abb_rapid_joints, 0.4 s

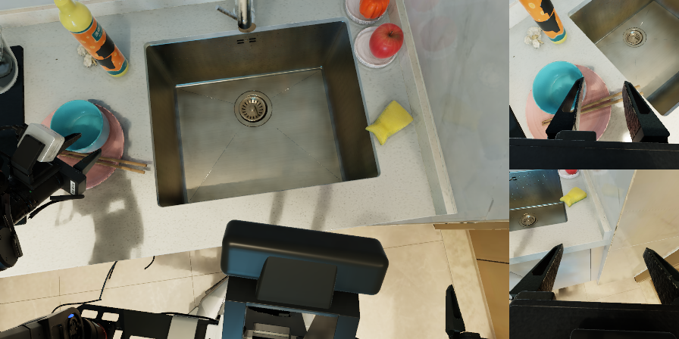R joints -2 0 1 -2 1 1, 141 -332 176, 91 -2 -41, -2 -100 1, 93. L joints 26 72 -18 -36 -41 28, 314 352 144, 76 -28 -59, -42 -90 -11, 40. Camera 205 33 716, 18 2 -98, 12 -99 0
T_ROB_R: MoveAbsJ [-1.9,-0.4,1.0,-1.7,1.1,1.0], vmax, fine, tool0;
T_ROB_R: g_MoveTo 92.6;
T_ROB_L: MoveAbsJ [25.9,71.9,-18.4,-36.3,-40.9,28.5], vmax, fine, tool0;
T_ROB_L: g_MoveTo 40.5;

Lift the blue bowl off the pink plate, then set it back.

T_ROB_L: MoveAbsJ [31.6,89.2,-22.8,-43.5,-48.5,34.1], vmax, fine, tool0;
T_ROB_L: g_MoveTo 32.4;
